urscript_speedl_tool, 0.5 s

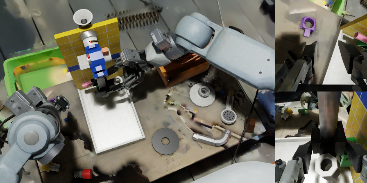R -93 870 383, -82 50 -28, -32 1 95, 50. L -224 863 315, -7 85 52, 73 -32 61, 33. Camera 984, 0 92 38, 100 0 0

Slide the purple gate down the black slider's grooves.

speedl(in_tool([0.000, 0.000, 0.000, 0.00, 0.00, 0.00]), a=5) # right
rq_move(235) # right
speedl(in_tool([-0.017, -0.050, 0.071, 0.22, 0.05, 0.41]), a=5) # left
rq_move(170) # left
